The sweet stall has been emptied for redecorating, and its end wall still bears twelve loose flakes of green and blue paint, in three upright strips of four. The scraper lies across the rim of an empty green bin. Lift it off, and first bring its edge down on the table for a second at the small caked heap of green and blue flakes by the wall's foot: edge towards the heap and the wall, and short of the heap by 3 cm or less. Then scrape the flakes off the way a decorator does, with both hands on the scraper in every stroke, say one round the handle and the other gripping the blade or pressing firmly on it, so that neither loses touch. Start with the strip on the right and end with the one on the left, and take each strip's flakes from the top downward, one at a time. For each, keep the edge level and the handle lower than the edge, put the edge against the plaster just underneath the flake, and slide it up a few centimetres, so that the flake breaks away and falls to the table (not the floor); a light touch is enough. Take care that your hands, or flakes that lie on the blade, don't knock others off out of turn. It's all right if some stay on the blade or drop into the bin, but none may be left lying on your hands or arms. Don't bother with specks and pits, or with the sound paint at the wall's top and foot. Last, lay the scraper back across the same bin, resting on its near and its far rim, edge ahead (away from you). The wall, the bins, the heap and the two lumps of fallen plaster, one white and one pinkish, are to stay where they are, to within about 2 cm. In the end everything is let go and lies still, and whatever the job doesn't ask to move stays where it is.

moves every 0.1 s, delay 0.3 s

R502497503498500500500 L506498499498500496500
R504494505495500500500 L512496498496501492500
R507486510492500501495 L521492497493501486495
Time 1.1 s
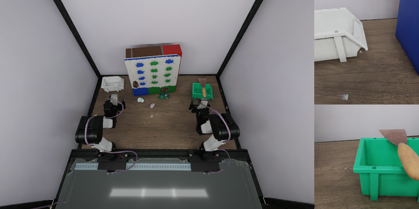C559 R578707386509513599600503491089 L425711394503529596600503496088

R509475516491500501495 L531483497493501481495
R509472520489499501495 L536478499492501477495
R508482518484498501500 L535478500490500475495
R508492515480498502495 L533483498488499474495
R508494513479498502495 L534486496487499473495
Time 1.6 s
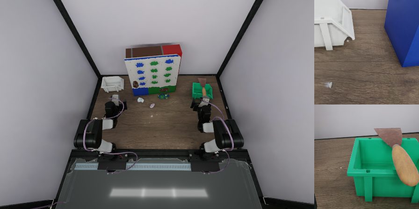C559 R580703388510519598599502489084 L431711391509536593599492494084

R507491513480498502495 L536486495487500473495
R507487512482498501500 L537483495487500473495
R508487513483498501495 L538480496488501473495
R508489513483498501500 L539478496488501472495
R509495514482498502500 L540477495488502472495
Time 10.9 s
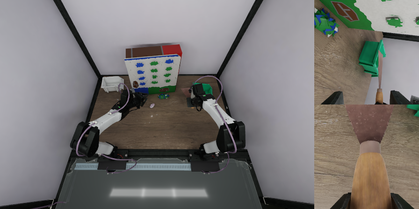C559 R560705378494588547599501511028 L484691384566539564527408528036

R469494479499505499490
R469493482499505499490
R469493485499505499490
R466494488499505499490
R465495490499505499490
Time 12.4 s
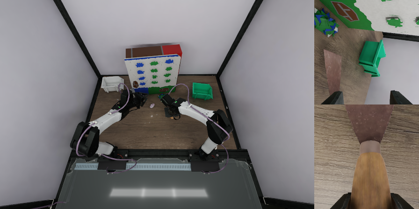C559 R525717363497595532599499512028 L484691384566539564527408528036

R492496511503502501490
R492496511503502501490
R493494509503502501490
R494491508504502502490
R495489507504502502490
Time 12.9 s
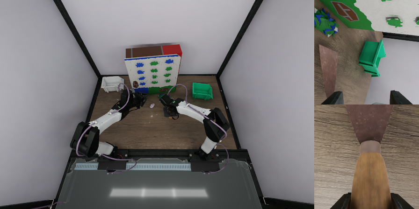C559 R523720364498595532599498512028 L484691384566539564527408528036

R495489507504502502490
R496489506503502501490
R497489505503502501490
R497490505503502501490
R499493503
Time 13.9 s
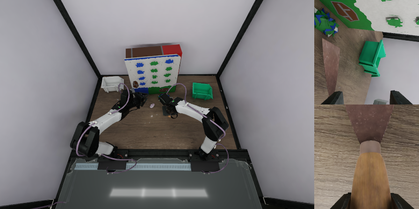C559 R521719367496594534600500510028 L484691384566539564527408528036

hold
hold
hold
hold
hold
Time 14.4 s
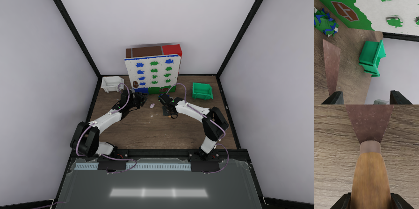C559 R522719366497594534600499510028 L484691384566539564527408528036

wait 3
R496505499
R493511497
R492516497
R493521498
R497524498
R501528498498501498490
R503530497497501497490
R503530497497501497490
R504528496497501497490
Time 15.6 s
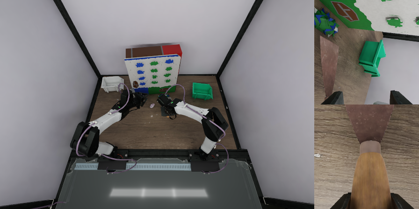C559 R518719366494593537599502511028 L484691384566539564527408528036

R504527496497501497490
R504527497497501497490
R504526497497501497490
R505525496497501497490
R505522496497501497490
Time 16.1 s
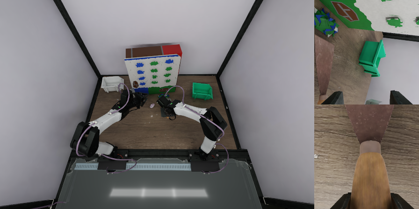C559 R518722366494593537599502511028 L484691384566539564527408528036

R505521496497500497490
R505520496497500497490
R505520496497500496490
R505518495497500496490
R504512497498500498490
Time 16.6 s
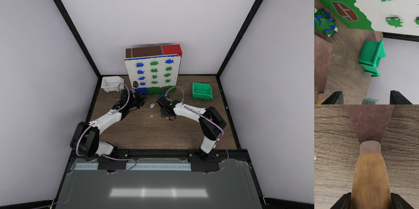C559 R518724367494593537599502511028 L484691384566539564527408528036

R502504499
R502502497
R502501497
R502501497
R502501497
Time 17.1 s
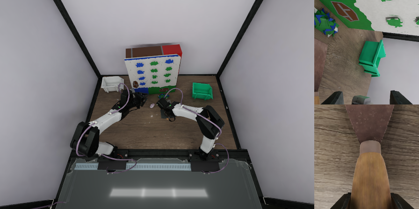C559 R519728366497593536599500510028 L484691384566539564527408528036

R502501497
R501501497
R501501497
R501501497
R502501497
R501501497
R501501498
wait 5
R501487497 L504495500503500500500
R501474495 L508490500506499500500
R502460494502500500490 L514483500509499499500
R502446497505500501490 L520477500513499499500
R498442503509501503490 L518475501513498499500
R495436514518501506490 L519471503516497499500
R495434521525501507490 L520466505518497499500
R498433527531501507490 L523461506520496498500
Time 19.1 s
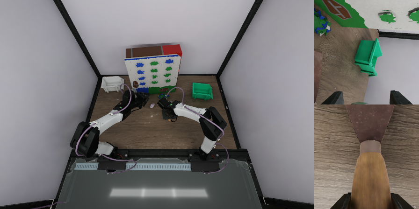C559 R522724361500595530599496511028 L488688383566536566527407523036

R501433531534501507490 L525459507521496498500
R502435535535501507490 L525462508521496499500
R502437537536501506490 L526467509520495500500
R501435541537502507490 L527469512519495500500
R501432544537502507490 L530469513519495500500
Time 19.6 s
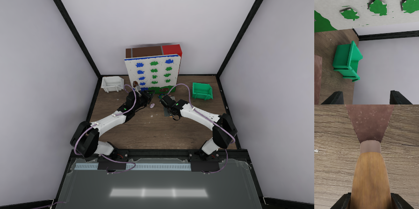C559 R523707363495588547599499512028 L497676383566520573525403504036

R501433543535503508490 L527475518516496500500
R500436541532503508490 L522482519512496500500
R501442536529504507490 L517489519508497500500
R501447531526504507490 L514494515506498500500
R500451526523504507490 L513496511504499501500
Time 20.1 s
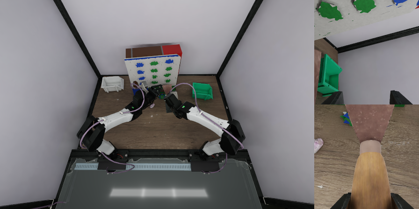C559 R524694371490572569599499515028 L508666387563505577525404485036

R501452523521504507490 L512499509503499501500
R501453521520504507490 L511500508
R502454520519504508490 L511502507
R502454520519504508490 L511504507
R502455520519505508490 L511504507
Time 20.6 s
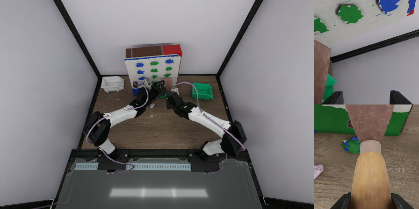C559 R525689377488562577599498516028 L512663392561500579525405481036

R501456518518504508490 L510505506
R501458515517504507490 L508505504
R502461514515505507490 L506505502
R502462513514505507490 L506504502
R502462512514505507490 L506504502
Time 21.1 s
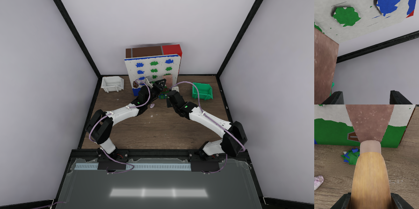C559 R525686380487558581599498517028 L514662395561499579525405480036

R502462512514505507490 L505504501
R501464511513504507490 L503504500
R500470510511503507490
R498478508508502505490
R496486506505501504490
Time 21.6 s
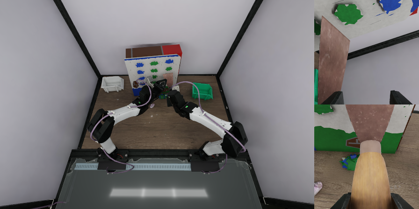C559 R526683381488554584599498515028 L515664395561500579526405480036

R496492503503500502490
R496495502
R496497501
R497499501
R498500500
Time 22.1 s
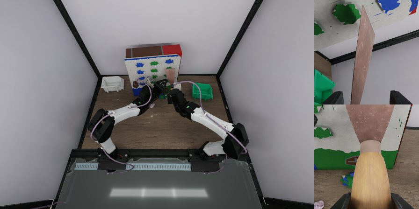C559 R526677383489546588599501512028 L515663395561499579526406479036

R499503500
R499504500
R499504500
R499504500
R499504500
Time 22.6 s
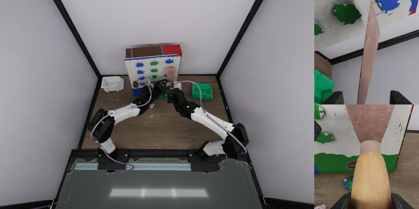C559 R526675384488544589599502512028 L515663395561499579526406479036

R499504500
R499504500
R499504500
R500503500 L506504507501500499495
R499503500 L512505514502500498495
R500502499 L512505514502500498495
L512497514502500498495
L510485512503500497495
L510478513504500496495
L509483512503500497500
L505492508502500498495
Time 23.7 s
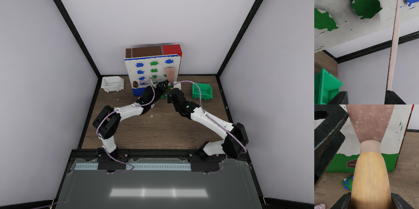C559 R526676384489545589599502512028 L519669399561501579527406481027

L502495505501500499495
L500493503
L499490502
L499490502
L499490502
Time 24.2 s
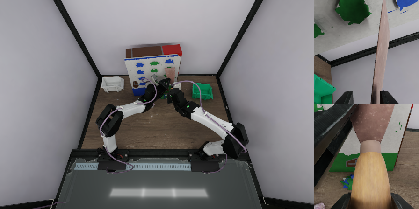C559 R526676384489545588599502512028 L522667402561499579525406479020

L499490502501500499495
L499493501501500499495
L500496500500500499495
L500499499500500500495
L500498499500500500495
L499497499500500499495
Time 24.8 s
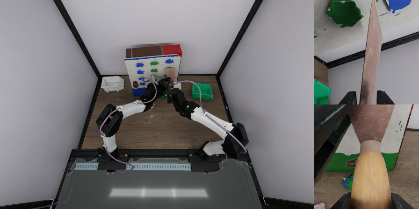C559 R526676384489545588599502512028 L522665402561497579524406478015

L499496500501500499495
L500496499501501499495
L500496499501501499495
L500496499501501499495
L500496499500501498508
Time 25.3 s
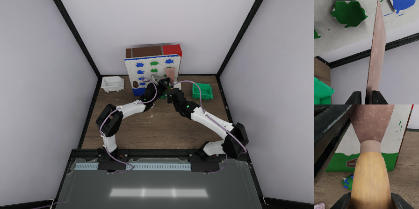C559 R526676384489545588599502512028 L522666403561498579525406479007

R499500501 L499496500
R498501503499500500490 L498497502
R496501505 L497497504499501499500
R494501507498500501490 L496498507
R494502508 L495499507
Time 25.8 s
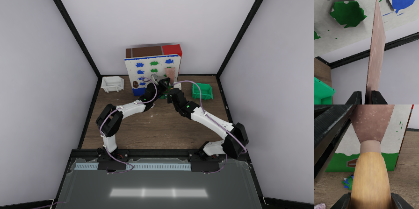C559 R526676384488545588599502512028 L522666403561498579526406478007

R494504508497500501490 L495501507497500500500
R495505507497500501490 L497503507496500501500
R496506505497500501490 L498504505496500501500
R497507504497500501490 L499504504497500501500
R498509503497500501490 L499506503497499501500
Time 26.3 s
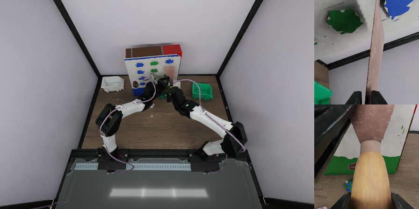C559 R525674385488545589599503512028 L521664404562497579525406477007

R498509503497500501490 L499506503497499501500
R498508503497500501490 L499506503497499501500
R498508503497500500490 L499506503497499501500
R499506502 L500504502
R500505501
R502503500
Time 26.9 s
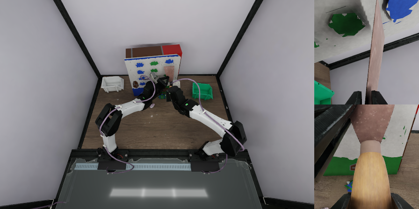C559 R524675386488546588599504512028 L520665405562498579526406478007

R502503500
R502503499
R502503499
R501502499
R501502499
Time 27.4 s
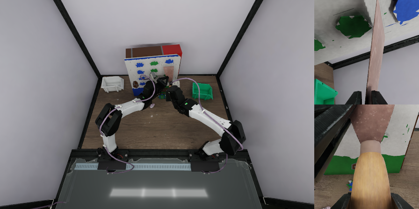C559 R523675387487547587599505512028 L520666406561500579527406480007

R501502499
R501502499 L500498500
L500498500
L500497500
L500498500
R500501506501500500490 L500498505
R499501512503500500490 L499499511
R498501515 L498498514
R496501517 L497498515
R495495512 L496493510
R495490508 L496487506
R496483503 L497480501
R496477502 L497474500
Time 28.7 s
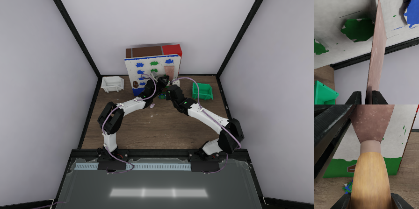C559 R524677390489546588599504510028 L521667409561501579527406481008

R495470501502498502490 L496467499
R494465501503497503490 L495462498
R492464501504497504490 L493459497504499500500
R491464501505497505490 L491460496504498500500
R490467501505496505490 L490462496504498500500
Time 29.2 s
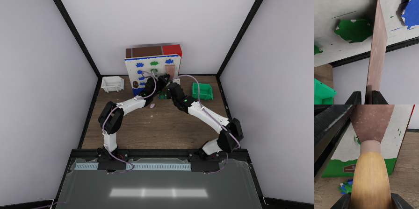C559 R526674390492549587600501509028 L522665410563503578526405483008

R489470500505496505490 L490465496504498500500
R490476493504496505490 L490472489504498500500
R491482487504496505490 L491478482503498500500
R492498481503496504490 L491494478503498500500
R493512477503496504490 L492508475503498500500
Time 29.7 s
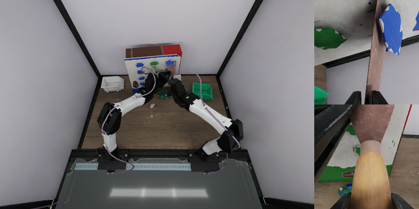C559 R526667390493548587600500508028 L523657410563502577525405482008

R495526481502497504490 L494522479503498500500
R496531488502497504490 L495528486503499500500
R494531495502497503490 L494527493504499500500
R495531497503497503490 L495528495504499499500
R498532498502498502490 L497529496505500499500
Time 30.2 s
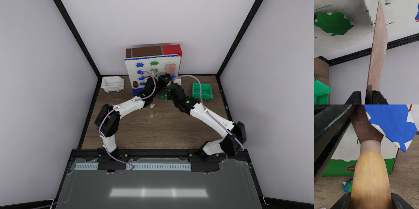C559 R525671385491547588600502509028 L522662405562503578526405483008

R498531498502498502490 L498528497505500499500
R498527499502498502490 L497523498504500499500
R497517500502498502490 L496514498504499499500
R495515502501498502490 L494512501504499499500
R495514503501498502490 L494511502504499499500
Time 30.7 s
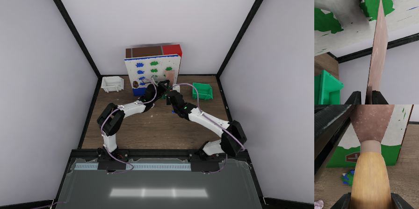C559 R525683384490546588599503510028 L522674403562503578527405483008

R495516504501498502490 L493513503503499500500
R496516503500497502490 L493514502
R495514503500497501490 L493512502
R495512504500497501490 L494511502
R495512504500497501490 L494511502
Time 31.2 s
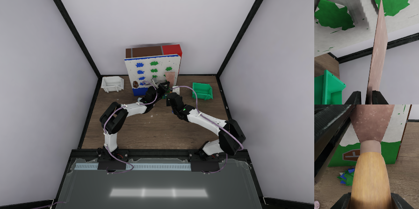C559 R525688385491545589600503509028 L522678404562501578525405481008

R496512505500497502490 L494511503
R496511505500497502490 L494509503
R496509503500497502490 L495507502
R496506502500497502490 L496505500
R497505501 L497503499
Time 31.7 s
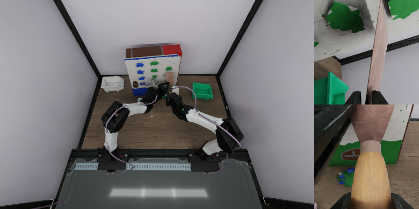C559 R525690387491545589600502509028 L522680406561501579525405482008

R498504500 L497502498
R498504500 L497502498
R497504500 L497502498
R497504500 L497502498
R498504499 L497502498
R499503499 L499502498
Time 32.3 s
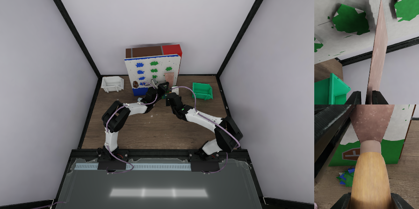C559 R525691388490545589599503510028 L521681407561501579526405482008

R500502499 L500501498
hold
hold
hold
hold
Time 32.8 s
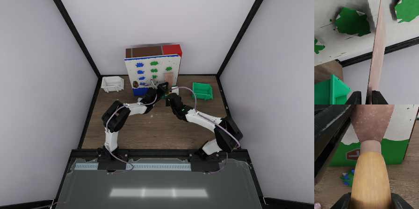C559 R524692388487545589599505512028 L520682407561500579526405480008

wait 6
R500501504 L499500504
R499501509501500499490 L498500509
R498500512 L499500512
R496500515 L500499514
R497494512 L502493512
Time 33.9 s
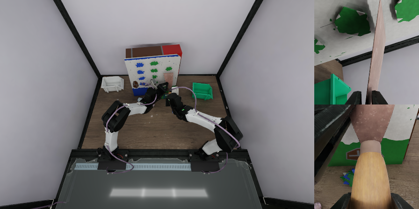C559 R524692388487545588599505512028 L520682407561500579526406480008

R498486510 L503484510
R498477506 L503475506502499498500
R499472504 L503470504
R498467502 L502465503
R499461502 L500458502502498498500
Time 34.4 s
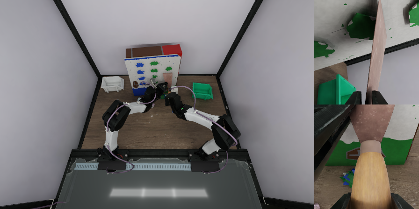C559 R523694390487546588599504513028 L519684409562502578527406481007

R499455501504501502490 L499452501503498497500
R499449502505501503490 L499445501504497496500
R498450502506501504490 L498445501505497496500
R497453501507500505490 L498448500505497496500
R498462495507500505490 L499457494504497496500
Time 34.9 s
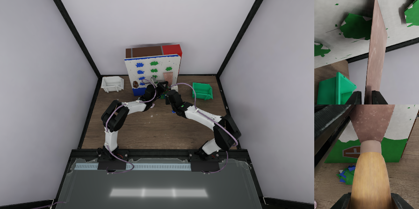C559 R524690390489550586599501512028 L520682409563506577529406484007

R498469488506500505490 L500464487504497496500
R498485484505501504490 L500481483503497496500
R498501480505501504490 L499497479503497497500
R496518484504501504490 L497515484502497497500
R496525491504501504490 L497522491502497497500
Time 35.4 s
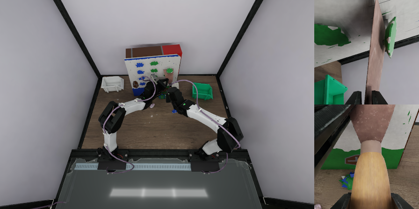C559 R524683389489548587599501512028 L520673408563504577528406482007

R495523498505501504490 L496520498504497496500
R496524502505502503490 L497521501504496495500
R496528504504502502490 L497525503504496496500
R496526504503502502490 L497524504503496496500
R496520504504503503490 L497517504504496496500
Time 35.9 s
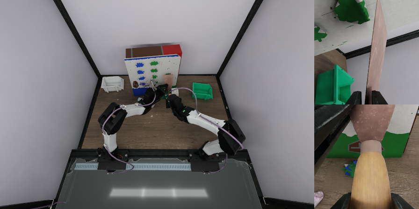C559 R524692383486547587599503514028 L519683402564505577529406482007

R496508504504503503490 L498505504504497496500
R496505506504503503490 L497502505504497495500
R496503507504503503490 L497500507504497495500
R496505507504502503490 L497502507504497496500
R497505505503502502490 L498503505503498496500
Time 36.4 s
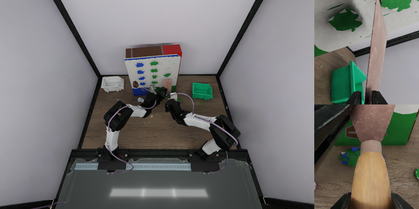C559 R523704383487548587599502514028 L519694402563505577529406482007

R498503506503502503490 L498501506503498497500
R497502507503502503490 L498500507503498497500
R497501508503502503490 L498499508502498497500
R498501508503501502490 L499499509502498497500
R498499509502501502490 L499497510502498497500
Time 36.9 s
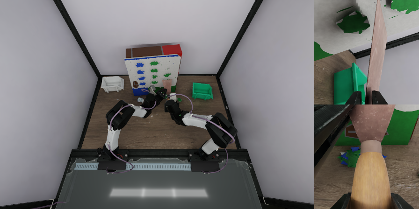C559 R522707385487547587599503513028 L518697404563503578528406481007

R498498507502501502490 L500495509502498497500
R498496506502501502490 L501494507502498497500
R498495505503501502490 L502492506503498496500
R498494505503501502490 L502492506503498496500
R498494505503501502490 L502492506503498496500
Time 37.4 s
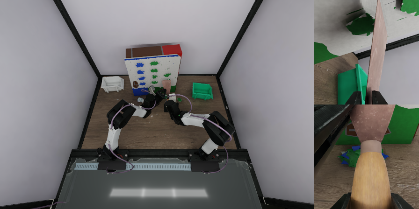C559 R522709386487547587599503513028 L517699405562504578529406482007

R498494505502501502490 L501492506502498497500
R498494504502501503490 L500491505502498497500
R498494503502501502490 L499492504501498498500
R498495503 L499494503
R498496502 L499495502
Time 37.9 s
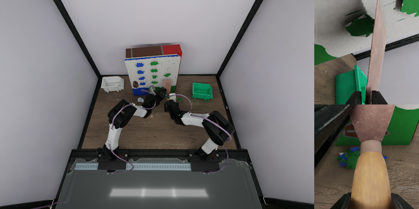C559 R522709387487546588599503513028 L518699406562502578527406480007

R498497501 L499497501
R498498501 L498497501
R498498501 L499498501
R498498501 L499498501
R499498500 L499498501
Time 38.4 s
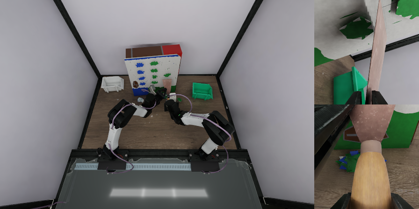C559 R522708387488545588599503512028 L518698406562501578527406480007

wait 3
R498500504 L498499504
R497500508 L497499508
R496500511 L497500511
R498502512 L500502511
R501501508 L502502507
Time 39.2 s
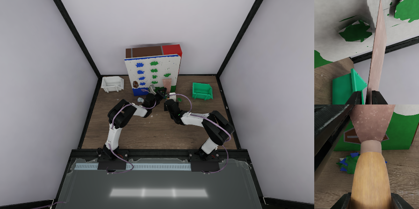C559 R522707388488544589599503512028 L518697407561500579526406480007

R501499504 L503500503498502501500
R501492501 L502493500498502501500
R500485500 L502486500498502501500
R501478499 L502479499498502502500
R501471498 L502472498498502502500
